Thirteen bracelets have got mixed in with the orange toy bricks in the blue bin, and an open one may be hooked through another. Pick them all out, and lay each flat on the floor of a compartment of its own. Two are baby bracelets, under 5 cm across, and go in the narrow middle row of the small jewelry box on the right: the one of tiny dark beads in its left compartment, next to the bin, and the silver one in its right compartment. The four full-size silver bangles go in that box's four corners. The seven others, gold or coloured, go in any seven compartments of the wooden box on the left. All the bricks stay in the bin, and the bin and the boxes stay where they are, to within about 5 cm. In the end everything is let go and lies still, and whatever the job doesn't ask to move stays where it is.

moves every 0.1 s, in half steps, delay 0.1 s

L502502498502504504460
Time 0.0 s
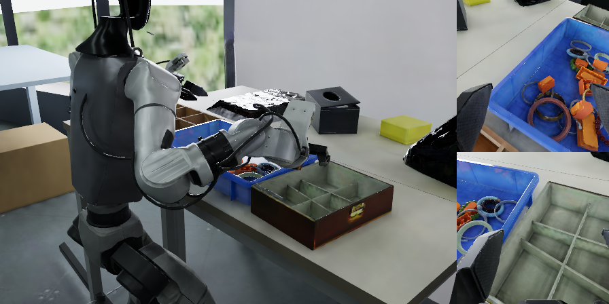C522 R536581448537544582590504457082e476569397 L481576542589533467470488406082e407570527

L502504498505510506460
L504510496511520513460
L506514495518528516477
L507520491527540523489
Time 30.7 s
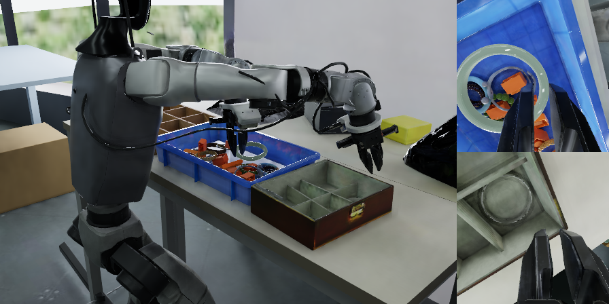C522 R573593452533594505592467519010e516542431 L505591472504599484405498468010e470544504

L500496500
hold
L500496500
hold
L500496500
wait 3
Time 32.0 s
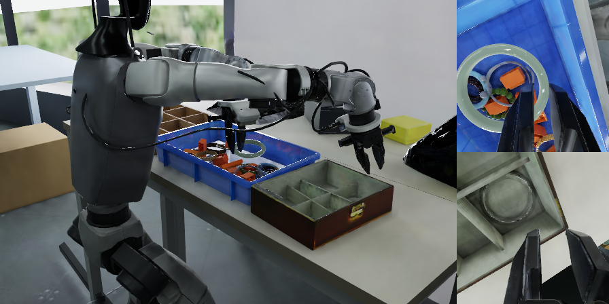C522 R572592453532594507591467524021e515541429 L503590475503598483406497467010e468544509

R453504529499450510500 L433506551496510500491
R441508536499438514500 L420506557494512501491
R428508542497426514500 L403504573494512501491
R420508547496416517500 L391504576492516501491
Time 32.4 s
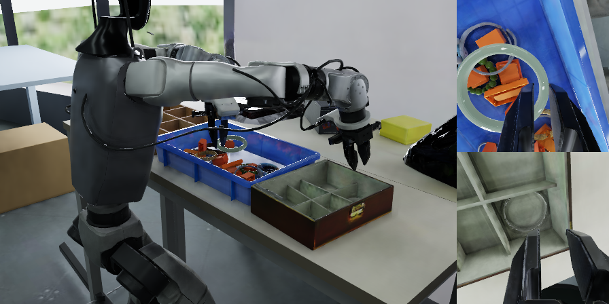C522 R565592457524596515583472548021e514539426 L492592486502598481405496468010e460546522

R415506549494412517500 L384504581492518501491
R413506549492410517500 L380502581490520501491
R411504552492408517500 L382502579490522501491
R411502550490408515500 L384500579490524499491
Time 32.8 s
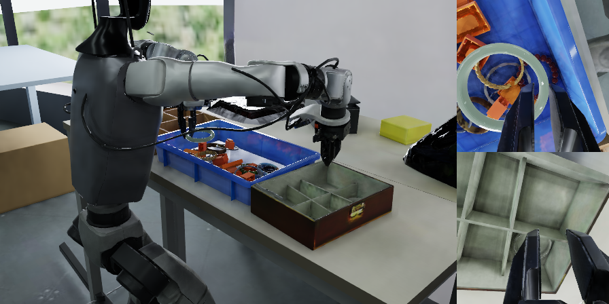C522 R548593465503598518544483588021e515539427 L468592507500597476405492470010e432544536

R414500543487410513500 L389502576490526497491e335452479
R416500543487410511500 L394502580490524497491
R418502541487410509500 L405506574490520499491
R418502541485412508500 L413510568490518501491
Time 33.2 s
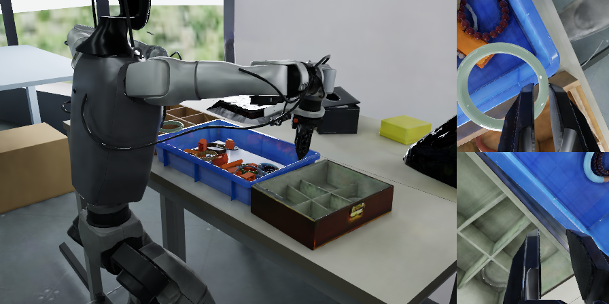C522 R536593471490599508498491600021e516540433 L451592521498596472403492478010e407537535

R425500536486420505500 L427510556492516501491
R433500533486430505500 L435512549494510501491
R444500526490442505500 L451512533494506503491
R450498523492452505500 L462510524494504503491
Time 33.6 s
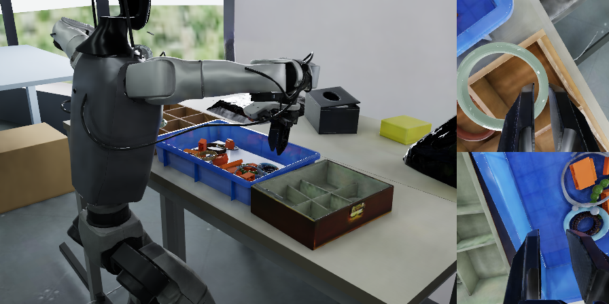C522 R523593478487599492449500586021e516541443 L439593532497595469401492486010e400533530

R465498516496468502500 L479508510
R471498515498476502500e495482525 L484508502
R481500510498486504500e496482517 L490508497
R486502503498492504500 L490506497
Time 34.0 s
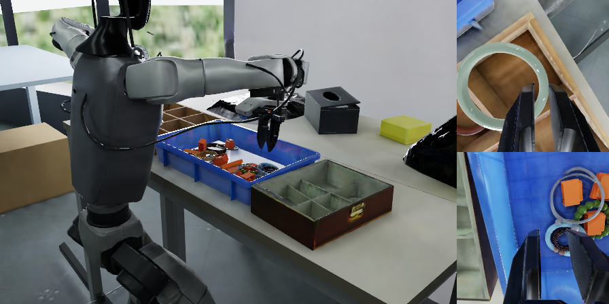C522 R520592480490599487436504577021e516540448 L437594534497595468401492487010e400533530

R488506501499498506500 L490506497
R490500505 L490506497
R490500505 L490506497
R491498507 L490506497
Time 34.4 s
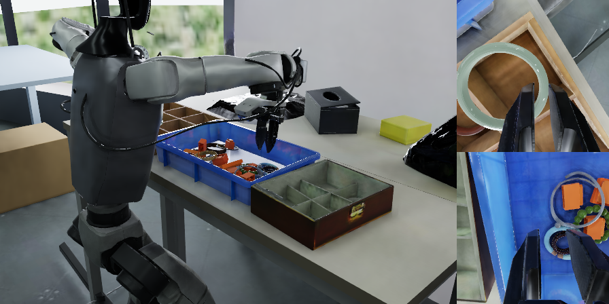C522 R519593479489598486436504576021e516539449 L437594534497595468401493487010e400533530

R491498507 L490506497
R491498507 L490506497
R491498507 L490506497
R491498507 L489506495
R491498507 L489506495
R490500505 L494504497
R490500505 L494504497
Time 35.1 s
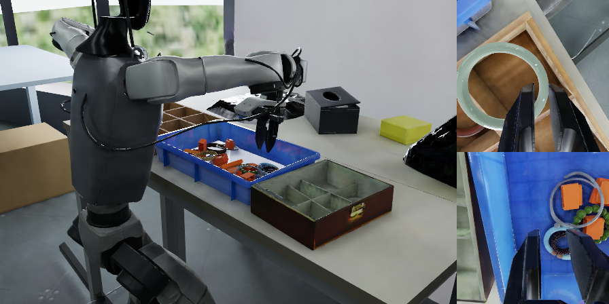C522 R519593480489598486435503576021e516539449 L437594534496594467401492487010e400533530

R492500505 L494504499
R494500505 L494504499
R496498504 L494504497
R494498505 L494504497
R494500505 L494504497
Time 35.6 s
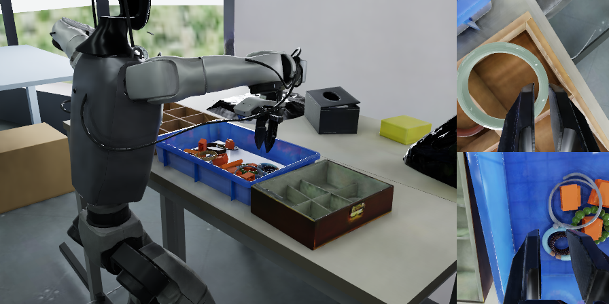C522 R519593480489598486435503576021e516539449 L437594534496594467401492487010e400533530

R494500505 L494504497
R494500503 L494504499
R494500503 L496502498
R494500503
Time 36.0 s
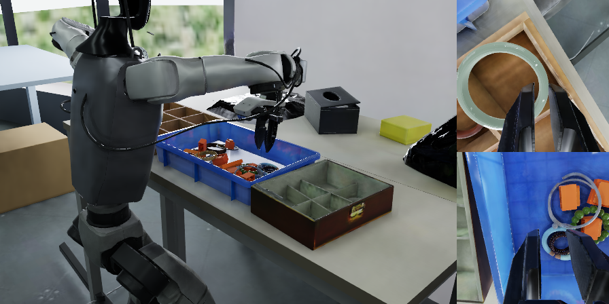C522 R519593480488598486435503576021e516539449 L436594534496594467401491487010e400533530

R496500502
R496500502
R496500502
R496510502506496497495 L498504500501494506491
R494522501509492493495 L498508502499488512491
R494546499517482486500 L498522502498480520491
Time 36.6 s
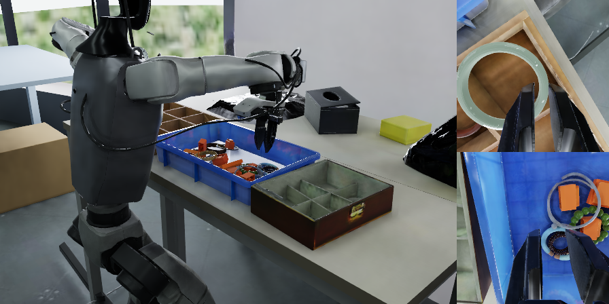C522 R519594480489599488435503576018e516539448 L436595534495594467402489485010e401533530

R492562499520476482500 L498534502498478522491
R494566501518478482500 L498544502500484516491
R495562509515484486500 L496550504501492508491
R499550510509492493500 L499546506
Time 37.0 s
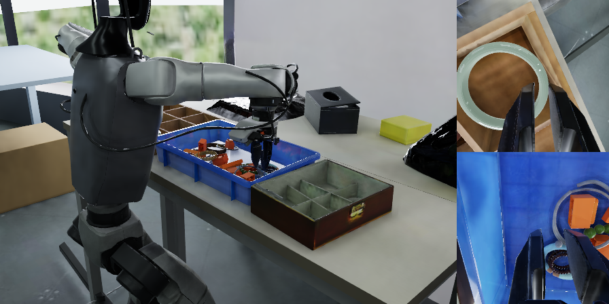C522 R517605478499600495427502568017e516544442 L436601534488593464405478476010e403537533

R501540508506496497500 L499540506
R499526508 L500528504
R498520504 L500518502
R496510504 L500508502
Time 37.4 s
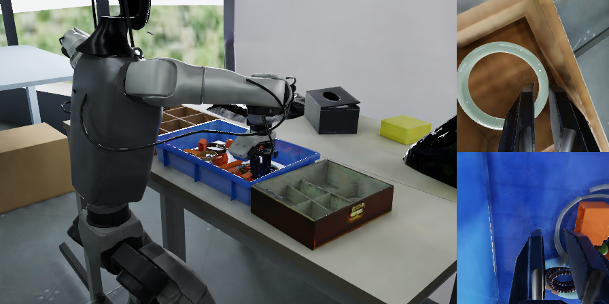C522 R518612478501600498425503566017e516548442 L435607534488593465406478475010e404540534

R494506505 L500504500
R494502505502500502483 L500502500500500500514
R494502505502500502483 L500502500500500500507
R494502503502500502495
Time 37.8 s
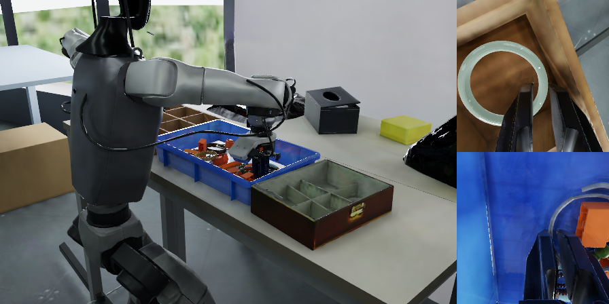C522 R518612478502600498425503566005e516548442 L435608534488593465406478475015e405540534

R494502503502500502495
R494502503500500502495
R494502503
R494502503
R492502503
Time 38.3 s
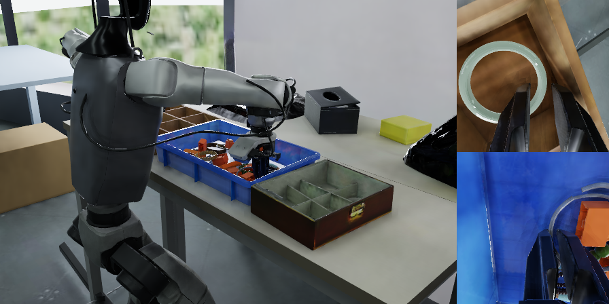C522 R518612479502600498425503566005e516548442 L435608534488593465406478475016e405540534

R492502503
R492498503 L500496500
R492492503 L500490502
R492478503 L502470502
R494464503 L502450504
R492444501498500504495 L508430501
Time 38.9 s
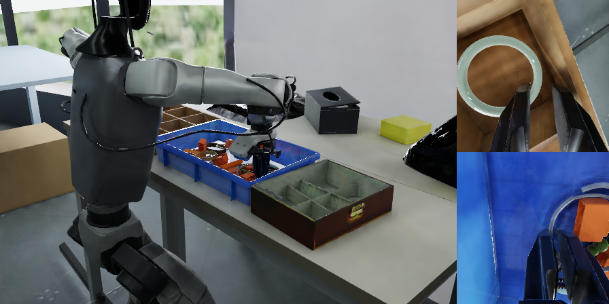C522 R519609479503600498426503567005e516546442 L434604536486593466406477474016e404538533

R490432499495498507495 L510420497
R488430499493498509495 L508432495
R488434497491500511495 L507448493
R490452497493502509495 L508470495
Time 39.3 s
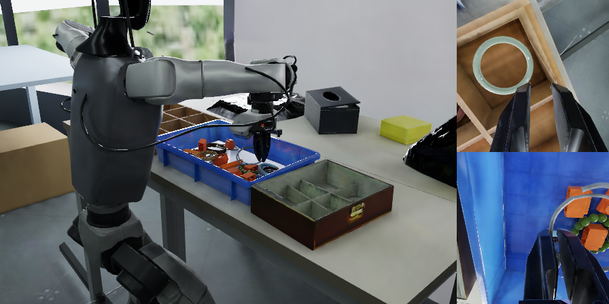C522 R518598479502600495425504566005e516541443 L435594536486593466406477475016e402534531

R490468497495500509495 L508484497
R492486497497500506495 L506494499
R494492499e498488504 L506494499
R494498501 L506494499
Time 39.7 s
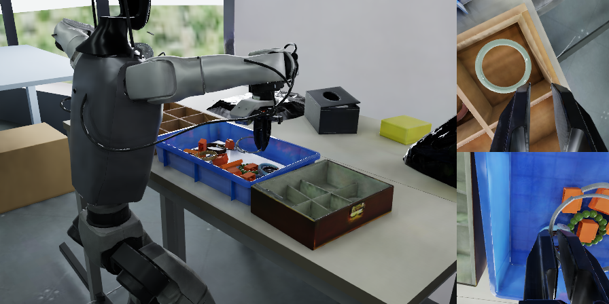C522 R518592479499600492425505566005e516537444 L435592535486593466406477475016e401534531

R494500503 L506494497
R494502501 L506494497
R494500503 L508494499
R494500503 L508496499
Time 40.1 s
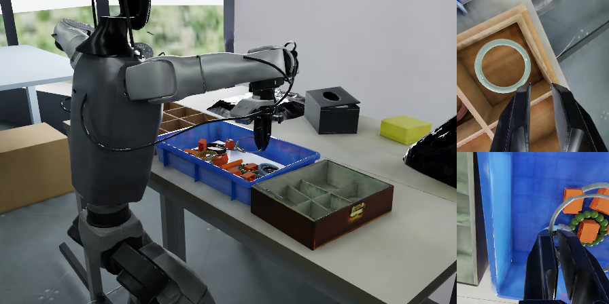C522 R518592478499600491425505566005e516536444 L435592535486593466406477475016e401534531

R494500503 L508496499
R494500503 L508496497
R494500503 L508496499
R494500503 L508496499
R494500503 L508496499
R494500503 L508496497
R494500503 L508496497
R496500502 L508496499
L506496499
L506496499
L508496497
L506496499
L506496499
L506496499
L508496497
L508496497
L506496499
L506496499
R502500498500506500495 L514496495502506496506
R506500497500512500495 L519496490501512494506
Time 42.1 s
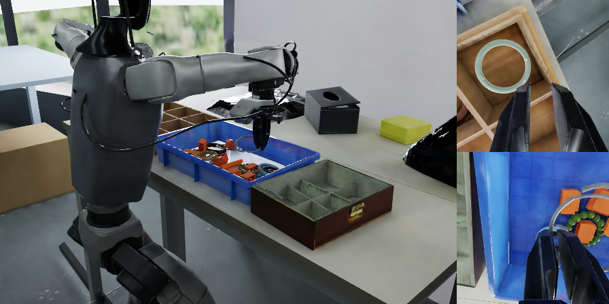C522 R517592479498600492425504566005e516536444 L435592535486593466406477475017e401534531

R512500495498526500495 L534496482505522491500
R517502490496536500495 L542496477507532489500
R525502485496552500495 L559496468510546485500
R529500485496562500495e498484482 L568498461512556483500
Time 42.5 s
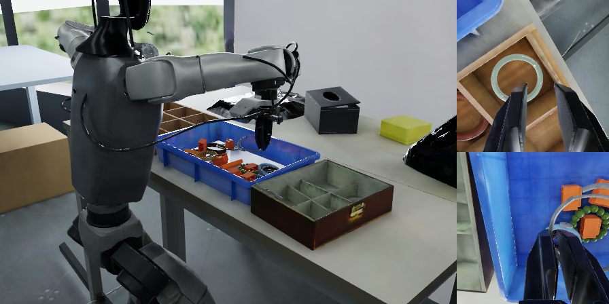C522 R519592478495600492439503579005e516535442 L442591531485594470402483493021e405536533

R534500480494576501495e498484480 L583498451514568478500
R536500480494584501495 L591496446513576474500
R538502478494592503495 L598496441511580471500
R540500480494592503495 L600496441509582471500
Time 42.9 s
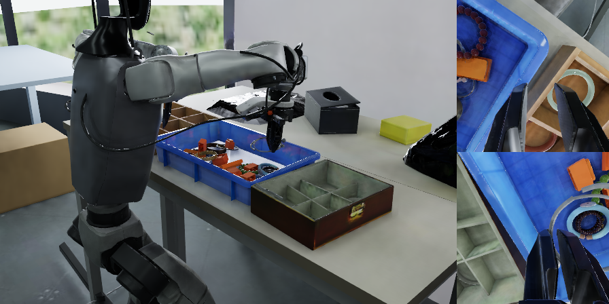C522 R525592475491599493483506598005e516534439 L457592520488597481407496537021e417541538

R540500480494592505495 L600496441507582469500e605510505
R542500479494592505495 L601494445503580470500e606500493
R542500477494594505495 L587498449499572474500
R542500477496594504495 L579502449496566478500
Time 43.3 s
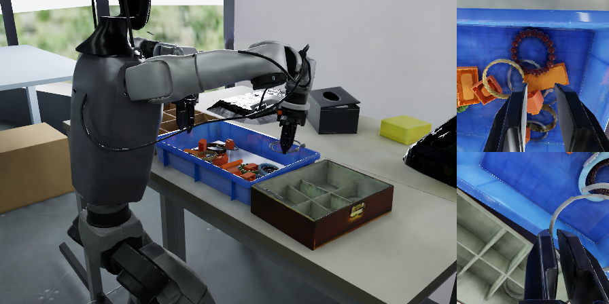C522 R531592474485599497536508593005e516534436 L475592508497599485439510578021e435544538

R544500475497594506495 L566498463496552480500
R544500477499594506495 L559494470496544482500e560486476
R544500477498594504495 L544492481499530486500e540478482
R544500477498594504495 L531494487499522490500
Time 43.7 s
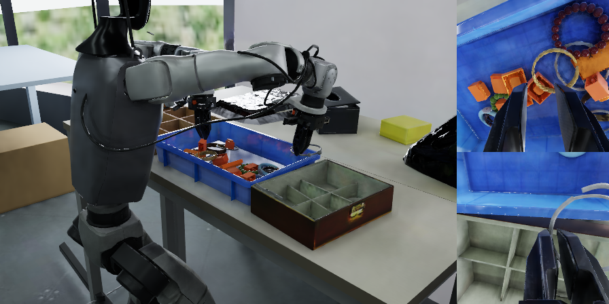C522 R537592471482598504575511565005e516534436 L484592502502598483462517591021e446546534

R542500477498586504495 L515496490498512496500
R538498480500578504495 L512492495500506496500
R531498485500564502495 L508490497
R525498485500554502495 L506490495
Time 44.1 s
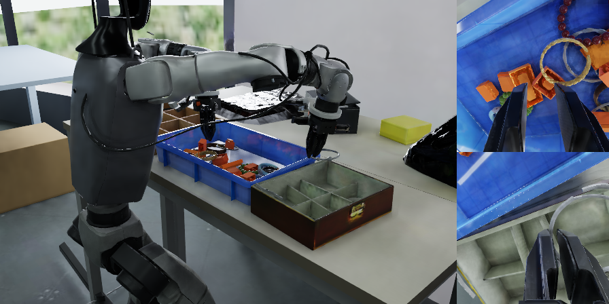C522 R544592469484598514598513517005e516535436 L486593501503598482468517593021e449545533

R519498488500538500495 L506490495
R515500490500526500495 L508490497
R509500493498514500495 L508490497
R505500493498508500495 L508490497e502484500
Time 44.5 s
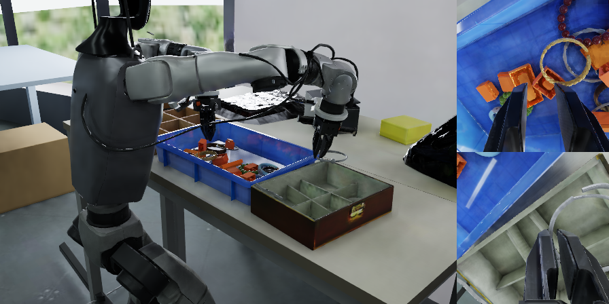C522 R547592468486598517599514501005e516535437 L486593501503598482468518593021e449544533

R503498494 L506490495e502484500
R503498494 L506492497
R503500494 L506492495
R503500494 L506492495
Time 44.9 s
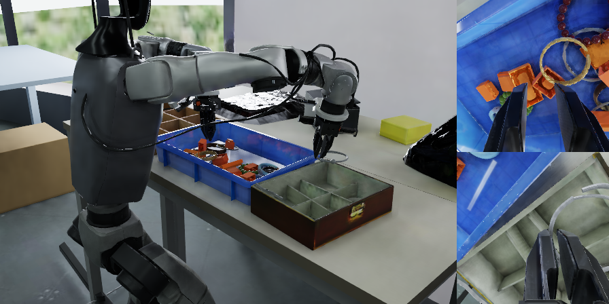C522 R547592468486598517599514499005e516535437 L486593502503598483469517593021e449543533

R503500494 L506490495
R503500494 L508490497
R503500494 L508490497
R503500494 L508490495
R503498494 L506490495
R504498496 L506490495
R502500496 L508490495
R502500496 L508490497
L508490495
L506490495
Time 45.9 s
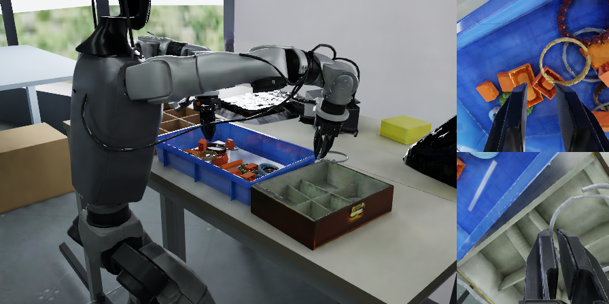C522 R547592468486598517599515498005e516535437 L486593502503598483469517593021e449543533

L506490495
L508490495
L508490497
L508490497
L506490495
L506490495
L506490495
L508490495
L508490497
L506492495
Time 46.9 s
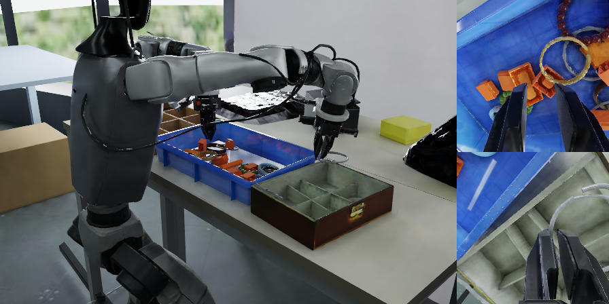C522 R547592468486598517599514498005e516535437 L487592502503598483469517593021e449543533

L504494496
L504494496
R500504502 L504502496
R500508502 L502510496498502496500
R500522502 L501528492
R498534504 L501540490496504496500
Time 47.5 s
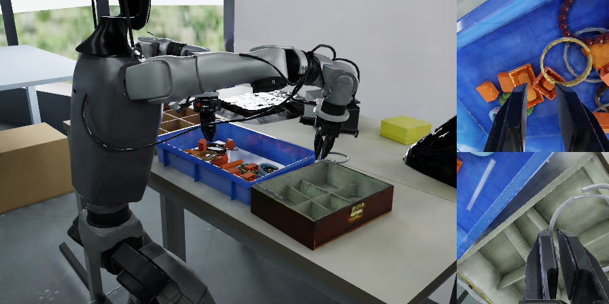C522 R547592467487598516599514498005e516536437 L486594501503598482469518593021e449544533

R497546506 L505546489
R497552508502498500495 L507548489
R499552508 L509538491
R499550508 L507532493
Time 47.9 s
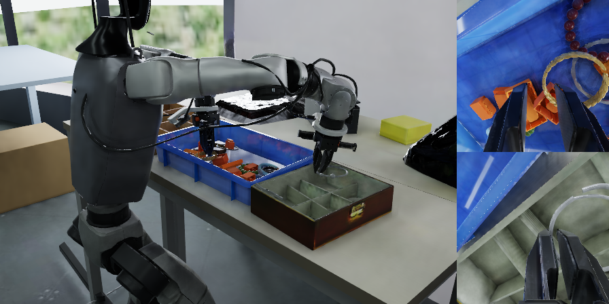C522 R547601467487598514599513498005e516540438 L486603499504598480471520594021e449550532

R501542508 L508518495
R499534506 L506512495
R499522506 L504504496
R498516504 L504500496
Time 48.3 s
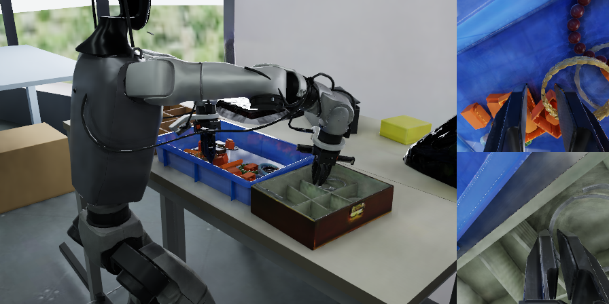C522 R547608467487598515599513499005e517544439 L487607499504598481471520594021e449552531

R499508506 L504498496500500498479
R498506504 L504498496500500498479
R496504502 L502498496500500498491
R496504502 L501498494
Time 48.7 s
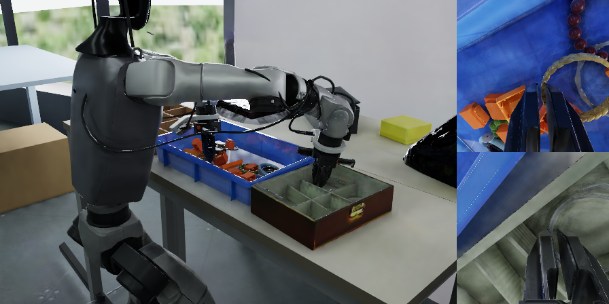C522 R548609467488598515599512499005e517545440 L487607499505598481470519593004e449552531

R494502503 L501498494
R496502502 L502498496
R496502502502500502514 L500498496
R498502502502502502507 L500498496
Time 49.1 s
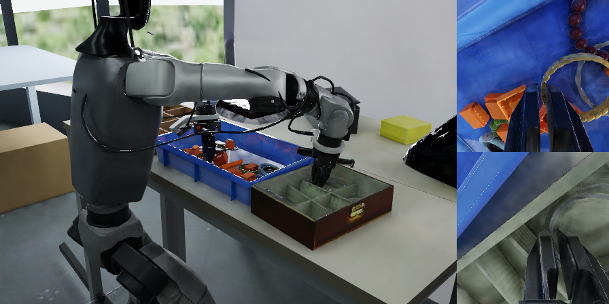C522 R547609468488598515599513499006e517545440 L487607499505598481470519593004e449552531

R496502502 L502498496
R496502502 L502498496
R496504502 L500498496
R496502500 L502498496
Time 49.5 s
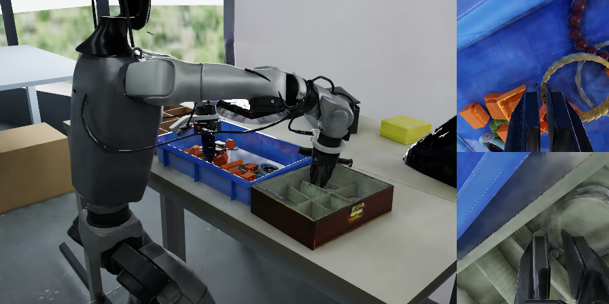C522 R547609468488598515599513499012e517545440 L487607499505598481470519593004e449552531

R496502500 L502498496
R496502500 L500492496
R498502500 L502486496
R498498500 L501466494
